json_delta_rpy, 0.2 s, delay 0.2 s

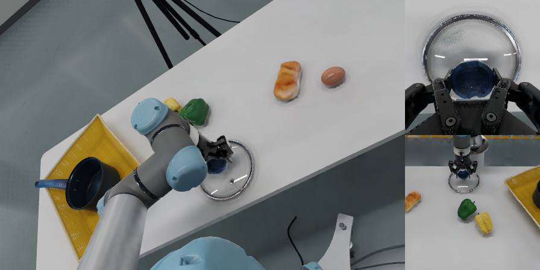R 376 181 42, 0 -1 -100, 50 -87 1, 62. Camera 150 -250 760, 34 54 -77, 22 -84 -50

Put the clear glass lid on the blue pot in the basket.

{"arm": {"position": {"x": -1.8, "y": 8.4, "z": 31.6}, "rotation": {"roll": -0.1, "pitch": 0.1, "yaw": 4.2}, "grip": 0.25}}
